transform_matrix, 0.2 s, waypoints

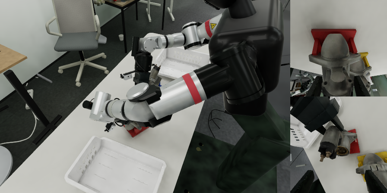R 376 82 213, -12 52 -85, 72 -54 -44, 89. L 387 208 129, -16 -55 -82, 92 -39 8, 53. Camera 41 691 913, 31 -61 -73, -89 -45 0
right matrix: 0.686 0.717 -0.123 0.376 0.661 -0.544 0.516 0.082 0.303 -0.436 -0.848 0.213; gripper: 0.089
left matrix: 0.363 0.918 -0.158 0.387 0.741 -0.387 -0.549 0.208 -0.565 0.082 -0.821 0.129; gripper: 0.053

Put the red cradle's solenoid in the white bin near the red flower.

right matrix: 0.717 0.695 -0.048 0.366 0.635 -0.623 0.457 0.131 0.288 -0.358 -0.888 0.196
left matrix: 0.363 0.918 -0.158 0.387 0.742 -0.387 -0.548 0.208 -0.564 0.081 -0.822 0.129; gripper: 0.011
